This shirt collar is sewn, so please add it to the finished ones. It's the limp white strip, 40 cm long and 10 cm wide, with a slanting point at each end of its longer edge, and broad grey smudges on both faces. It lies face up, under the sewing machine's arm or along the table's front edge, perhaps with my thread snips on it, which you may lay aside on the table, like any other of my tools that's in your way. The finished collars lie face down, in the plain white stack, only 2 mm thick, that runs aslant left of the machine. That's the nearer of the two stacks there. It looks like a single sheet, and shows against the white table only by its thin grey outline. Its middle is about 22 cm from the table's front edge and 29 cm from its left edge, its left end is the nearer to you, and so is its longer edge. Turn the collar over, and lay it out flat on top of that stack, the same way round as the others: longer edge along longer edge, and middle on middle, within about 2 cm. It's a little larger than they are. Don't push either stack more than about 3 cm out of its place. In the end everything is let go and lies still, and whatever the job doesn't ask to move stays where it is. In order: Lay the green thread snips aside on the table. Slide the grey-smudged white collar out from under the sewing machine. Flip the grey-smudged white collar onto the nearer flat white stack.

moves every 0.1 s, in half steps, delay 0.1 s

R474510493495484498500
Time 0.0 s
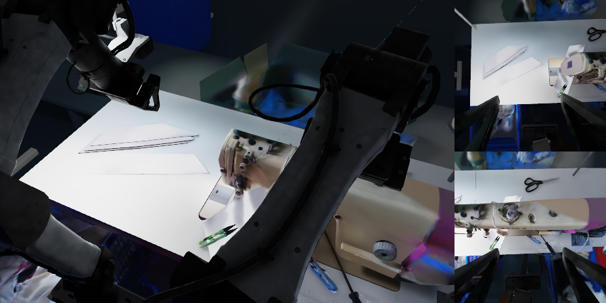C545 R550596336521589540590499457098 L457596380519588544591501459099

R447520483489468496500
R424528477484456494494
R414526470485448492494
R418528469485446492493
R423534469483446493500
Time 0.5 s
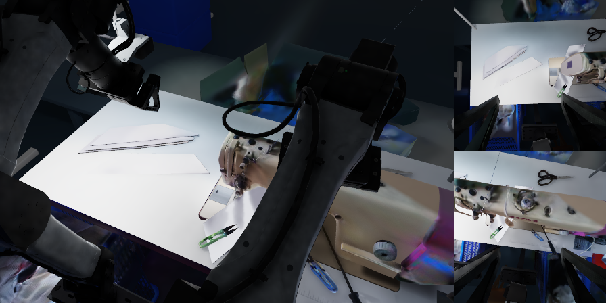C545 R538601334513591538598494480092 L457596380519588544591501459099

R428538475480446492494
R430540480480446492500
R435540485483446493495
R441540489483448493500
R444540494484448494494
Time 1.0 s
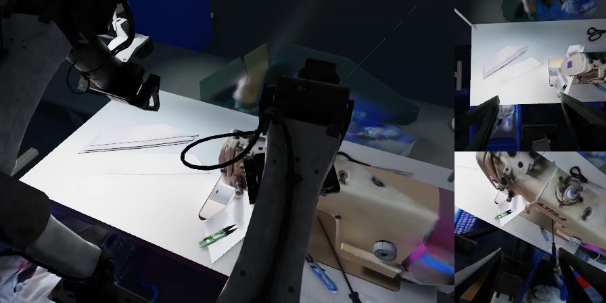C545 R524609332504595531598491516084 L457596380519588544591501459099

R445542498486448494495
R447546501485446492494
R450550507485446492500
R452550510487446491494
R455552513487448491500
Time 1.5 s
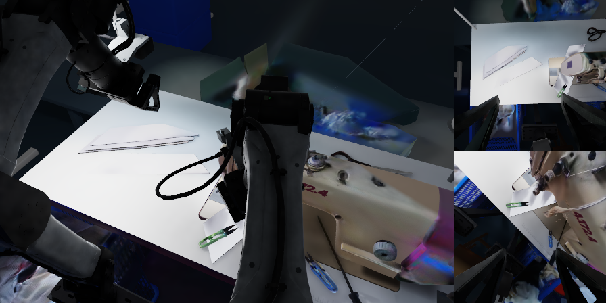C545 R514617332499598522588491546076 L457596380519588544591501459099

R455552513488446490494
R458552514488446488500
R461552512489446487495
R465552510489446487500
R469552510492446488495
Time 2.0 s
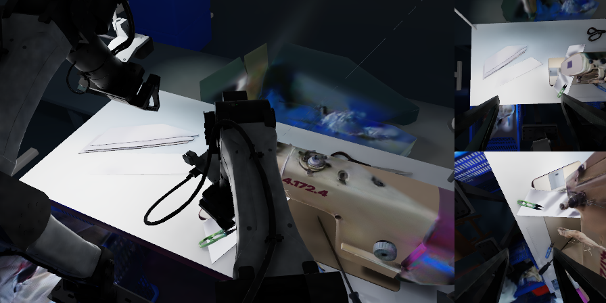C545 R504629334499599512565491575067 L457596380519588544591501459099

R474552510492444488500
R477552511492442488500
R477552513491442486500
R479552512491442486495
R481552511493440486495
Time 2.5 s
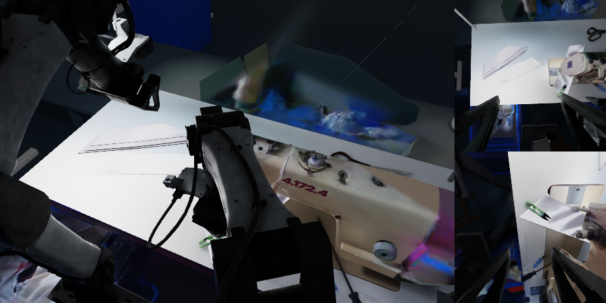C545 R499639337503600507536492593062 L457596380519588544591501459099

R484552512494440487495
R485550516494440487500
R488550517493440486500
R488552517493440486500
R492552515493440486500
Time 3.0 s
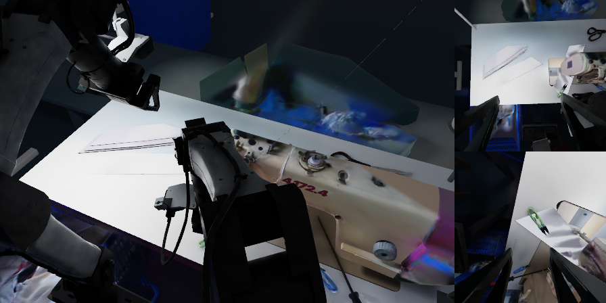C545 R495649341508599507502493600058 L457596380519588544591501459099

R494552516493440486500
R497548517494442487494
R499544516494446487494
R501538511495454489500
R502526504496466491500
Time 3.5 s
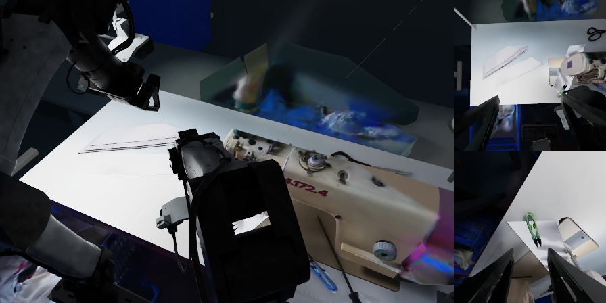C545 R494657345512599508471496596053 L457596380519588544591501459099

R502522499494472492500
R503520496494474492500
R503522496494474492500
R504524494492476493500
R504524494492476493500
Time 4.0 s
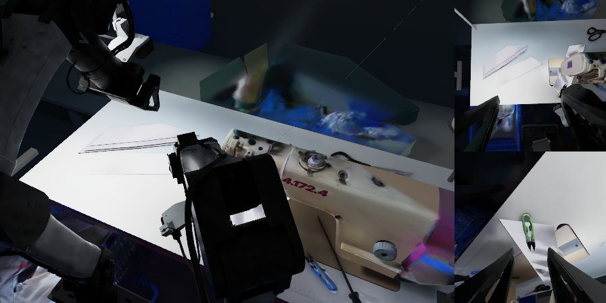C545 R494660347513599511458496591053 L457596380519588544591501459099

R504524494492478493500
R505518491492482493500
R504514489493488495500
R504510485491492495500
R505510482491494495500
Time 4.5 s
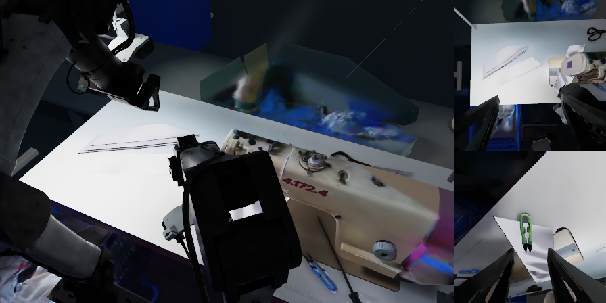C545 R494662349514598513451496587053 L457596380519588544591501459099

R505510482491494495500
R505510482491494495500
R503508483491496495500
R502504486492498497500
R503502488495498498500
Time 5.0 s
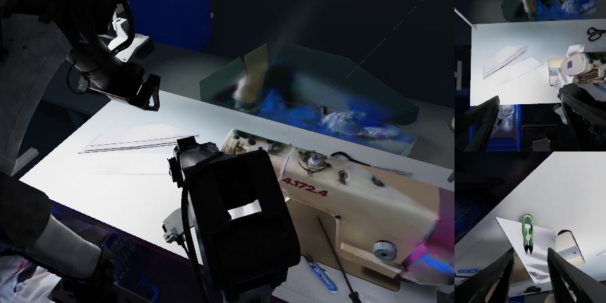C545 R495663347515598510449499586053 L457596380519588544591501459099

R503500492
R503498496
hold
hold
hold
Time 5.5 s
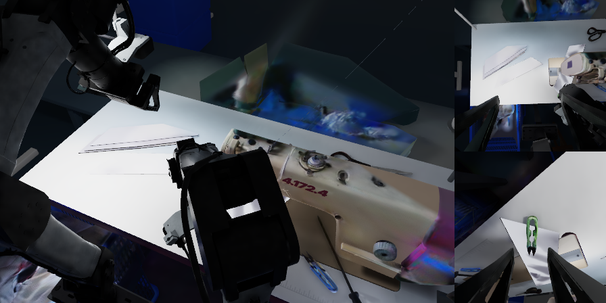C545 R495664346516598509448501586053 L457596380519588544591501459099

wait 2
R500512504
R502522508
R502530508
R501534511
R500528513
R500524513
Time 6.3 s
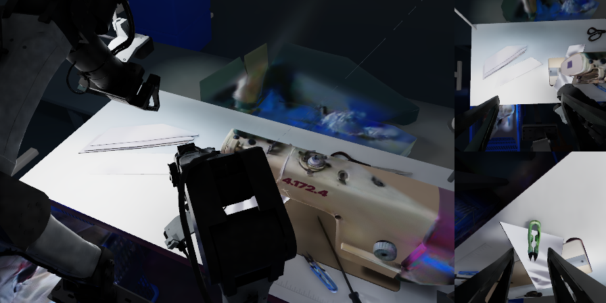C545 R495668346516598507448502585053 L457596380519588544591501459099

R500522513
R501524511
R501524511
R501520511503502501495
R501512511503502501495
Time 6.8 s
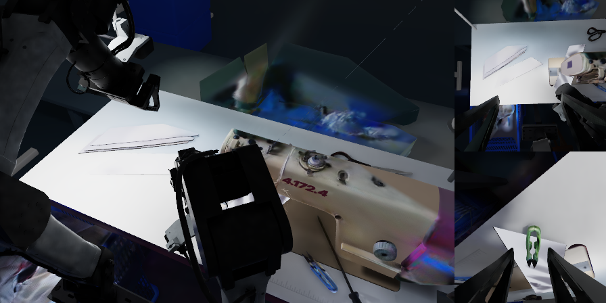C545 R495671346516598508447502585051 L457596380519588544591501459099

R502508508503502501490
R502506508503502501490
R501506506503502501490
R501506506503502501490
R503506505503502501490
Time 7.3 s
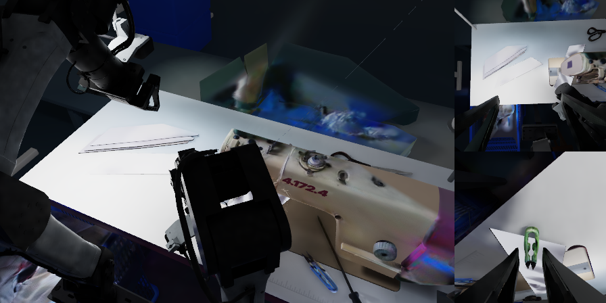C545 R495671347515598509448501585033 L457596380519588544591501459099

R502504504500502500490
R501502502500502500490
R499500503500500500490
R500500500500500500490
R501500497500500500491
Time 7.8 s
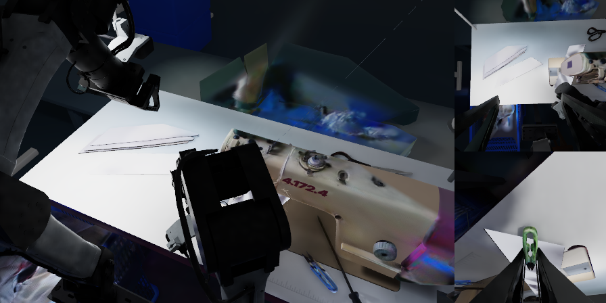C545 R495672347515598510448500585017 L457596380519588544591501459099

R501500497500500500492
R499500498500500500495
R501500497500500500495
R501500497500500500505
hold
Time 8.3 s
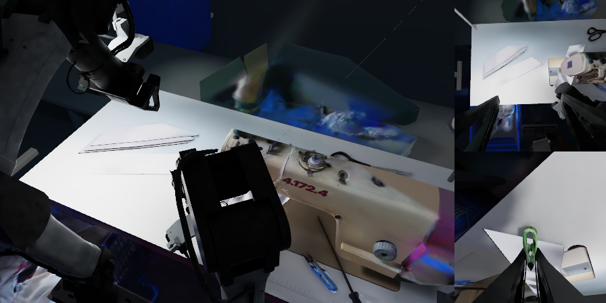C545 R495672347515598510448500585016 L457596380519588544591501459099

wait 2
R508476485498508501500
R516450470498516501500
R536442451498530501500
R551442440500540500500
R544462450500534500500
R550478447497536499500
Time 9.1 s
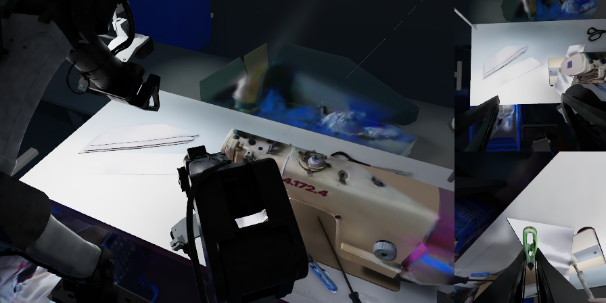C545 R502664340516598507462500592016 L457596380519588544591501459099

R555482449497540499500
R545484460500534500500
R551482462502536499500
R558488463503536501500
R549490467502532499500
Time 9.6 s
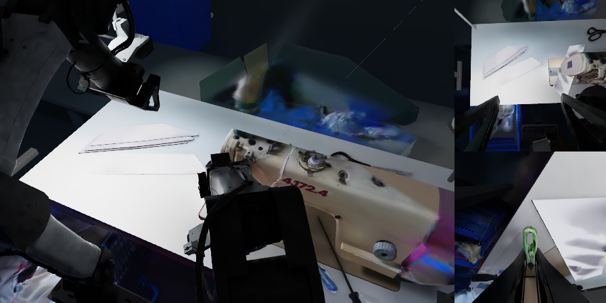C545 R512664332518598502483501599016 L457596380519588544591501459099

R553490468502532499500
R556492468503534501500
R549494472503530501500
R554494469503532501500
R557496470503530501500
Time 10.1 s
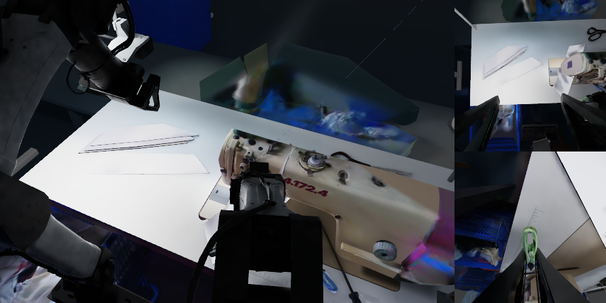C545 R524664325519598497506502600016 L457596380519588544591501459099

R548496475503526501500
R554498474504526500500
R552500479504522500500
R553500481506522499500
R547506491506516499500
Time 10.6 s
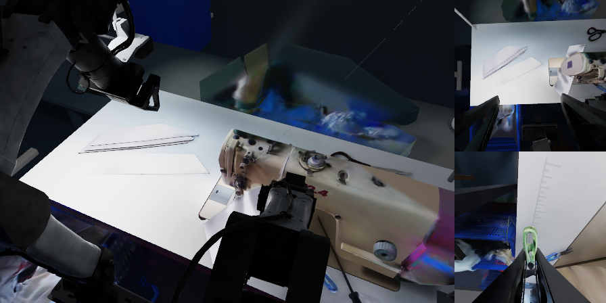C545 R536665317517598491530503595016 L457596380519588544591501459099

R537512498506508499500
R531514500506506499500
R526514503506504499500
R519508506
R514508511
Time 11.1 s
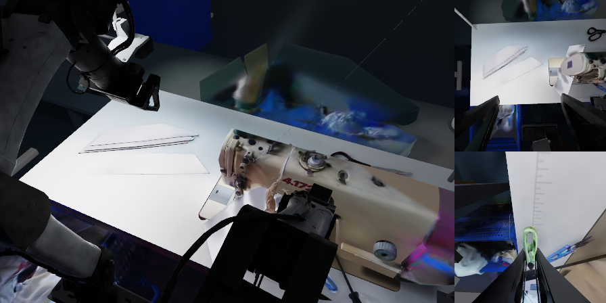C545 R541668314517598491537502593016 L457596380519588544591501459099

R512510510504498500500
R511514508
R512514507504500500500
R513512509
R512508510
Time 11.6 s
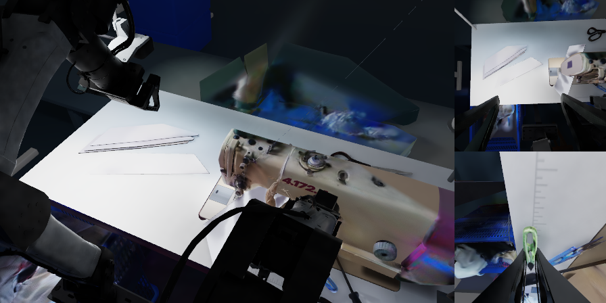C545 R542671314516598491538502593016 L457596380519588544591501459099

R508504512
R504500513
R504498513
R503498512
R503498510
